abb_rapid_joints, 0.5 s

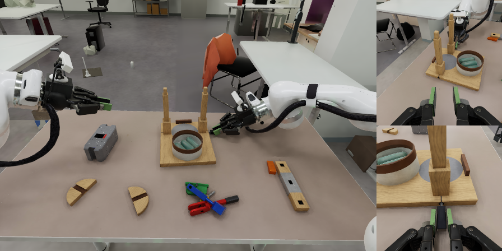R joints 128 -70 -109 -110 -2 141 -93, 601 -140 20, -8 88 -47, 100 9 0, 16. L joints -72 -63 70 -159 11 169 59, 472 239 220, 42 -80 -43, -89 -46 0, 31. Camera -78 -1 563, 79 -2 -61, -1 -100 3
T_ROB_R: MoveAbsJ [127.9,-69.8,-109.5,-109.8,-1.8,140.7,-93.1], vmax, fine, tool0;
T_ROB_R: g_MoveTo 15.5;
T_ROB_L: MoveAbsJ [-72.4,-62.8,70.5,-159.2,10.9,169.2,59.3], vmax, fine, tool0;
T_ROB_L: g_MoveTo 30.9;

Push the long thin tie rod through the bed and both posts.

T_ROB_R: MoveAbsJ [128.9,-70.0,-109.4,-109.8,-1.8,141.7,-92.7], vmax, fine, tool0;
T_ROB_R: g_MoveTo 0.0;
T_ROB_L: g_MoveTo 31.5;
